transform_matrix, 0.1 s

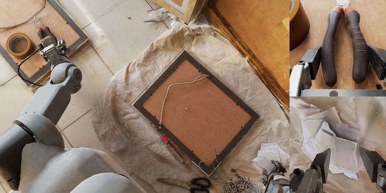R 443 -316 17, 35 13 -93, -92 -13 -37, 45. L 207 643 34, 19 74 -65, 97 -25 0, 62. Camera 137 47 1329, 13 13 -98, 69 -72 0
right matrix: 0.168 -0.920 0.353 0.443 -0.983 -0.130 0.130 -0.316 -0.074 -0.369 -0.927 0.017; gripper: 0.045
left matrix: 0.163 0.968 0.190 0.207 0.625 -0.250 0.739 0.643 0.763 -0.001 -0.646 0.034; gripper: 0.062

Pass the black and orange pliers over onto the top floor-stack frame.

right matrix: 0.169 -0.917 0.360 0.442 -0.983 -0.130 0.130 -0.316 -0.072 -0.376 -0.924 0.017; gripper: 0.019
left matrix: 0.164 0.968 0.191 0.208 0.624 -0.251 0.740 0.643 0.764 -0.002 -0.646 0.034; gripper: 0.076
